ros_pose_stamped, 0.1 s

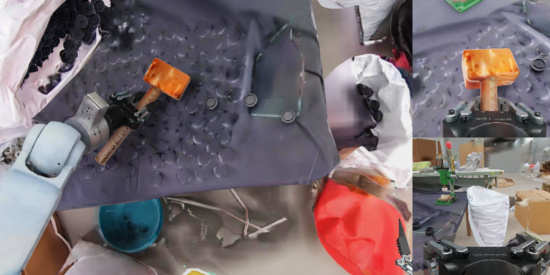R 424 -197 127, 96 16 -23, 16 -99 -3, 103. L 669 369 44, 51 -25 -82, -65 -74 -18, 28. Camera 448 -3 859, 14 27 -95, 3 -96 -27
right_pose: {position: {x: 0.4240, y: -0.1965, z: 0.1266}, orientation: {x: -0.784, y: -0.056, z: -0.616, w: 0.060}}
right_gripper: {position: 0.1034}
left_pose: {position: {x: 0.6691, y: 0.3692, z: 0.0435}, orientation: {x: 0.883, y: -0.362, z: 0.299, w: 0.021}}
left_gripper: {position: 0.0281}

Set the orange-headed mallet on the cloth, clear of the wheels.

left_pose: {position: {x: 0.6693, y: 0.3565, z: 0.0652}, orientation: {x: 0.848, y: -0.412, z: 0.331, w: -0.034}}
left_gripper: {position: 0.0000}
